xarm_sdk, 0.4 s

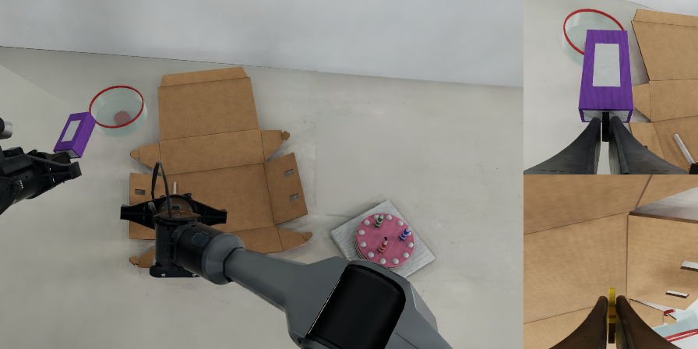R 342 163 42, 59 27 -76, -14 96 23, 4. L 352 328 150, 76 -16 -63, 2 -96 27, 5. Camera 21 -21 713, 51 5 -86, 9 -100 0
right.set_servo_cartesian([341.8, 163.3, 41.8, 162.9, 37.1, 177.9])
right.set_gripper_position(32)
left.set_servo_cartesian([351.6, 327.9, 149.9, 156.8, -46.6, 18.5])
left.set_gripper_position(41)

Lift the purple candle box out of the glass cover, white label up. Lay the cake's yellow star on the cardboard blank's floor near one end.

right.set_servo_cartesian([344.2, 167.6, 29.2, 161.2, 38.2, 176.8])
right.set_gripper_position(0)
left.set_servo_cartesian([351.7, 327.8, 150.0, 156.8, -46.6, 18.5])
left.set_gripper_position(5)
